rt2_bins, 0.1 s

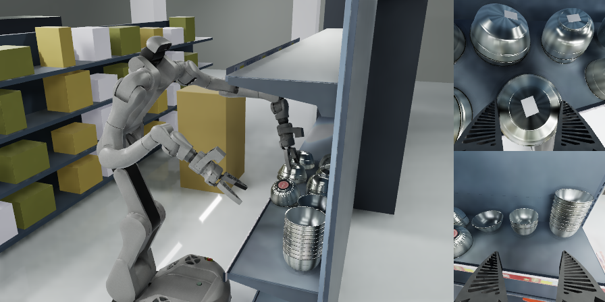R 503 -264 179, 80 11 -59, 14 -99 0, 119. L 589 375 60, 32 -27 -91, -21 -96 21, 119. Base. Camera 944 -1666 898, -32 88 -34, 94 34 0

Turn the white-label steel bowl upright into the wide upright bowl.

0 128 128 128 128 128 128 2 128 128 128 128 128 128 40 128 128 128
